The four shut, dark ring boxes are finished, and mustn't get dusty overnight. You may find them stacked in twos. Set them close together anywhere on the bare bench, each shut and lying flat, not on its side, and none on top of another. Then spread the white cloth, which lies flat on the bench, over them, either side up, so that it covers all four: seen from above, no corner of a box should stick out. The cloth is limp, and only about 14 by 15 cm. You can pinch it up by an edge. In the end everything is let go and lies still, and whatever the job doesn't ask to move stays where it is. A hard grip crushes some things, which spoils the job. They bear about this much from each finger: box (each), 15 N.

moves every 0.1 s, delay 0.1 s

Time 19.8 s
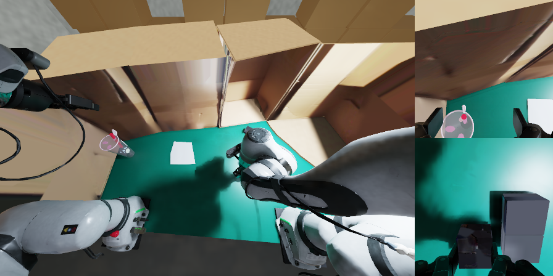C563 R545669281509599486587500550043e588512235 L389582325504588547600498494089e393539175

R498500497
R498501498
R498501498
hold
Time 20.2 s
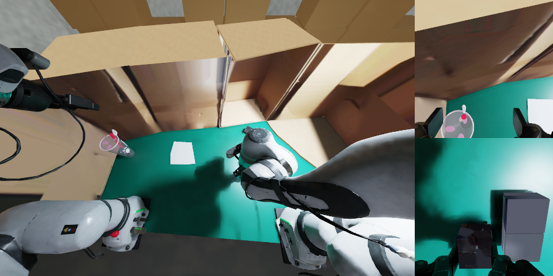C563 R545669281508599486587500550043e588512234 L389582325504588547600498494089e393539175

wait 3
R503503500
R506504501
R506506501
R505508502
R504507503
R502506504
R502506504
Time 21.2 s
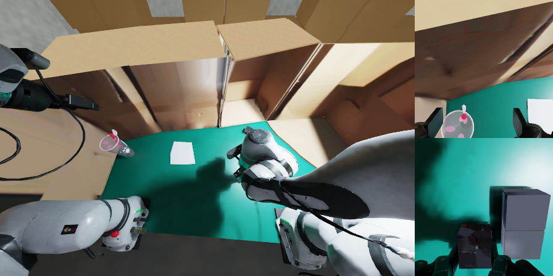C563 R546669280509598485587500550043e588512234 L389582325504588547600498494089e393539175

R501506504
R501506504
R501506504
R501505505
R501504504
R501503504
